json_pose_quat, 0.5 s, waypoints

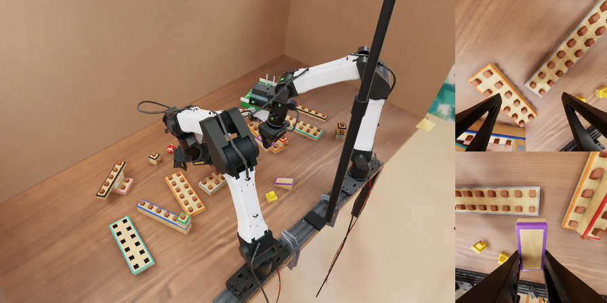R 275 -85 109, 7 12 -99, 6 -99 -12, 31. L 370 157 92, 3 -23 -97, -70 -70 15, 91. Camera -251 601 912, 52 -48 -70, -68 -73 0
{"right": {"position": [0.275, -0.085, 0.109], "rotation": [0.061, -0.997, -0.029, -0.037], "gripper": 0.031}, "left": {"position": [0.370, 0.157, 0.092], "rotation": [0.103, 0.921, -0.373, 0.057], "gripper": 0.091}}

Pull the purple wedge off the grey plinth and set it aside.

{"right": {"position": [0.227, -0.112, 0.091], "rotation": [-0.032, -0.910, -0.412, -0.025], "gripper": 0.019}, "left": {"position": [0.377, 0.226, 0.081], "rotation": [0.002, 0.995, -0.104, 0.008], "gripper": 0.092}}
